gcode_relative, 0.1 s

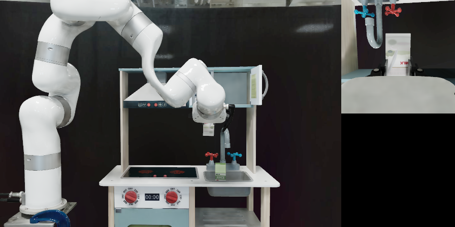R 489 202 202, 8 95 -29, -100 9 2, 31. Camera 385 -857 269, -3 100 -4, 100 3 -1

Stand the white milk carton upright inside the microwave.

G91 G1 X13.2 Y-1.2 Z22.2 A0.1 B0.0 C0.9 S27.2
